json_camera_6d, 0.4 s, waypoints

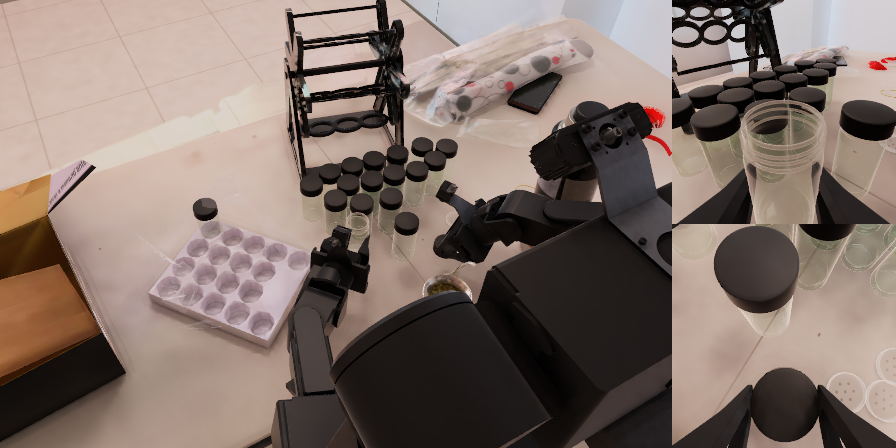R 202 35 1061, -50 29 81, 52 -65 55, 44. L 36 25 1045, 36 -65 67, 93 29 -22, 37. Camera 897, 0 -65 -76
{"right": {"position": [0.202, 0.035, 1.061], "rotation": [-0.690, -0.702, -0.175, 0.521, -0.650, 0.553], "gripper": 0.044}, "left": {"position": [0.036, 0.025, 1.045], "rotation": [0.047, -0.701, -0.712, 0.931, 0.290, -0.224], "gripper": 0.037}}

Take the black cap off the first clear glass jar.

{"right": {"position": [0.203, 0.060, 1.086], "rotation": [-0.696, -0.702, -0.152, 0.529, -0.644, 0.553], "gripper": 0.000}, "left": {"position": [0.046, 0.046, 1.064], "rotation": [0.031, -0.714, -0.700, 0.927, 0.282, -0.247], "gripper": 0.000}}
